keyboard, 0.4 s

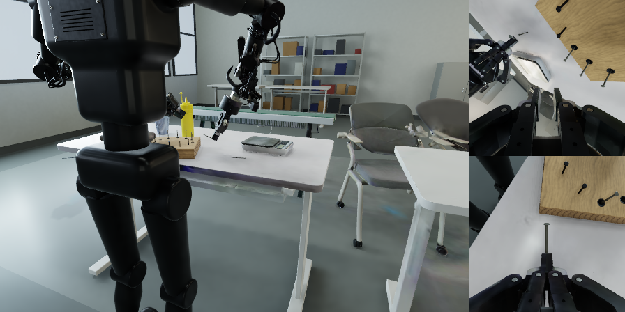R -74 252 1009, -44 90 7, -9 -12 99, 1. L -217 177 1090, 82 56 13, -50 58 65, 20. Camera 339, 0 31 95, 100 0 0

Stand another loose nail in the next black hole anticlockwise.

R> a5 f11 w2 k5 e12 j8 x1 L> d3 f1 w1 k1 q1 l1
